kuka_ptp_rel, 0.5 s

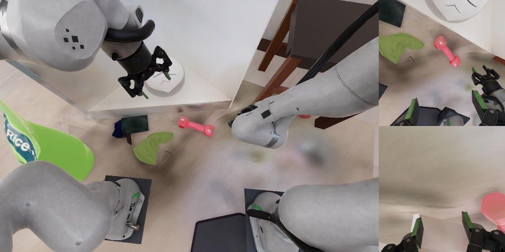R joints -25 32 35 -159 10 202 129, 410 -176 81, 26 26 -93, -72 69 -1, 66. L joints -26 -37 6 -151 -7 120 -61, 345 146 418, 4 -20 -98, 70 -69 17, 87. Camera 63 7 824, 36 6 -93, 9 -100 -3

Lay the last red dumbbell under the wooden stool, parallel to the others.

R: PTP_REL {A1 4.39, A2 -3.54, A3 3.91, A4 0.66, A5 -1.59, A6 -5.95, A7 -2.24}
R: GRIP(87.6)
L: GRIP(86.3)
